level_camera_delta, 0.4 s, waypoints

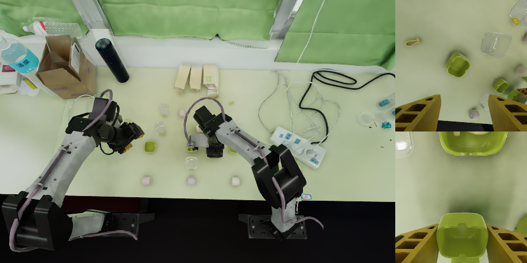R 57 873 227, 0 100 -3, 1 3 100, 43. L -243 779 233, 32 94 14, 74 -34 58, 50. Camera 903, -1 95 32, 100 1 0

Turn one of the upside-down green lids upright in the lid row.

R499510505503501497487 L455526501481477530499
